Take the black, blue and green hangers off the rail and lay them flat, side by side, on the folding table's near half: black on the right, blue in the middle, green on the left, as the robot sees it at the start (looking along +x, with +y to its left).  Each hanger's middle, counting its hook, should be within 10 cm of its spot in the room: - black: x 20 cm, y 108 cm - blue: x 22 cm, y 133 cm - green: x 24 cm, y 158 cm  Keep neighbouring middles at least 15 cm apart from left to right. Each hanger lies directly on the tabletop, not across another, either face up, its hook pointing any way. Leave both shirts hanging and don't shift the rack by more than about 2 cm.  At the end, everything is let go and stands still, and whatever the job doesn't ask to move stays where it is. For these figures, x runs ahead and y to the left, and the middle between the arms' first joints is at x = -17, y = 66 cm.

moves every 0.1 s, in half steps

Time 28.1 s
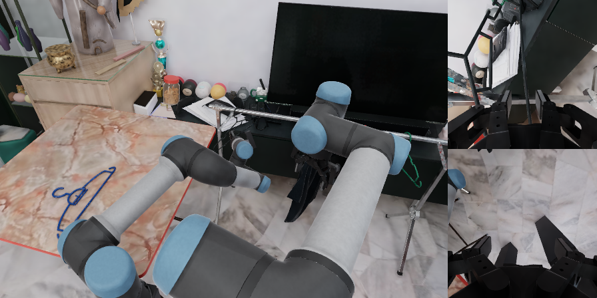C540 R563665406499600500563501422085 L513758572484546587536585461033

L491528535528500504500
L491526535524500503500
L488522535515500502500
L487520536510500502500
L485516538507500502500
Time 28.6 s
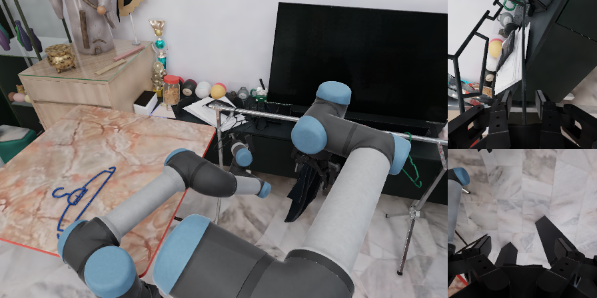C540 R563665406499600500563501422085 L513762577484536592534589471033

L485514538
L487510531501500501467
L488506522500500500467
L491502514500500500467
L491500508
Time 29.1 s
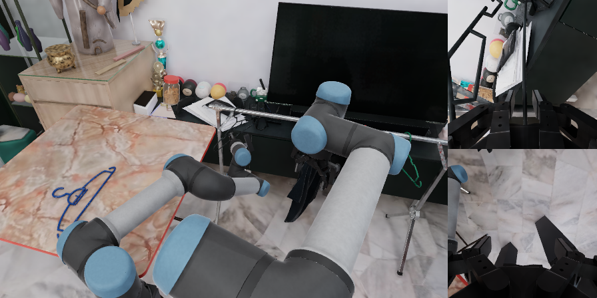C540 R563665406499600500563501422085 L512763581484535592534590472019

L493498507500500500474
L491498505500500500489
L494490503500500500494
L497484500500498500494
L500478497500498500494
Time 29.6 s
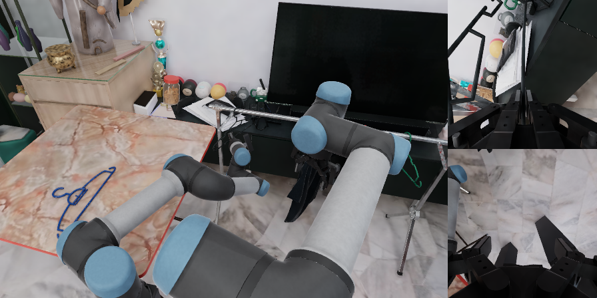C540 R563665406499600500563501422085 L511763581484535592534590472006

L503470494
L505466490
L508464488
L506464483
L507464481
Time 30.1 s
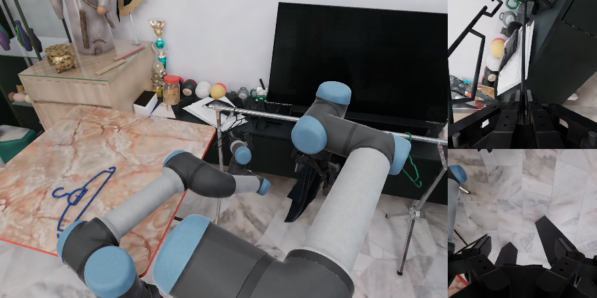C540 R563665406499600500563501422085 L511760580483535592534590472006

L506462473
L504462469
L503462465
L503462462
L503462462
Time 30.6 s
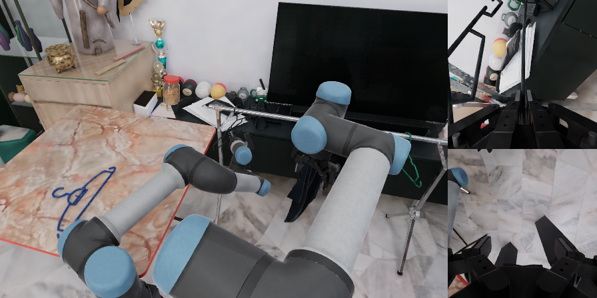C540 R563665406499600500563501422085 L511757575483535592534590472006

L505462461
L504468469
L505474479
L505478487
L505482493
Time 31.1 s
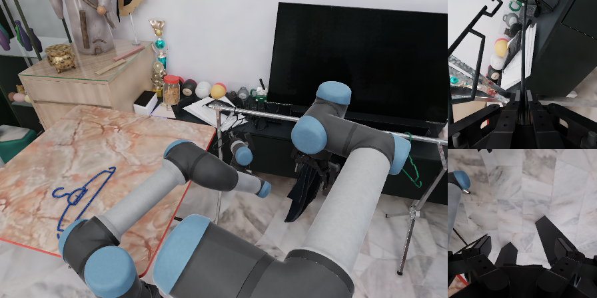C540 R563665406499600500563501422085 L511754571483535592534590472006

L503484497
L504486499
L503488500
L503492500
L503494500
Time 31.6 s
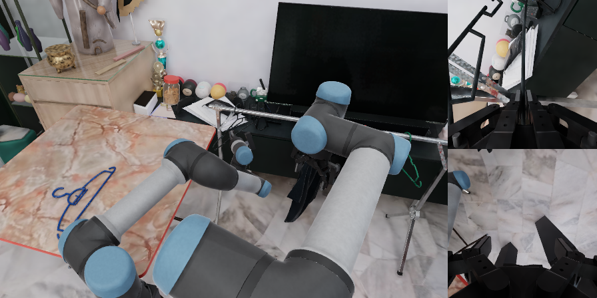C540 R563665406499600500563501422085 L512752571484535592534590472006

L500498500
hold
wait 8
L500502500497502500494
L503496497493508501494
L505490493484514501494
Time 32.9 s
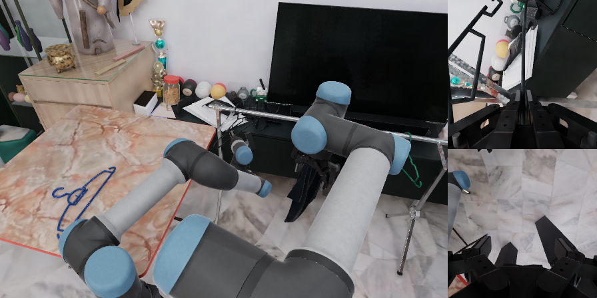C540 R563665406499600500563501422085 L512752570485536592534589471006

L505478485475524499494
L503468468463532498494
L497462443453538496494
L489456410444544492494
L478454371435548488494
